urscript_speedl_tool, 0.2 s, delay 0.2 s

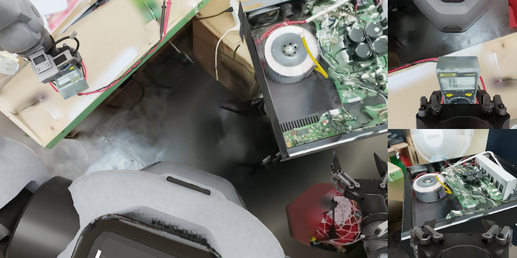R 360 861 76, 4 59 81, 100 -1 -4, 90. L -318 936 287, 0 100 0, -88 0 -48, 63. Camera 1002, 0 99 15, 100 0 0

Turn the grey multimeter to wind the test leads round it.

speedl(in_tool([0.000, 0.000, 0.000, 0.00, 0.00, 0.00]), a=5) # right
rq_move(0) # right
speedl(in_tool([-0.041, 0.003, -0.001, 0.01, 0.01, 1.04]), a=5) # left
rq_move(106) # left
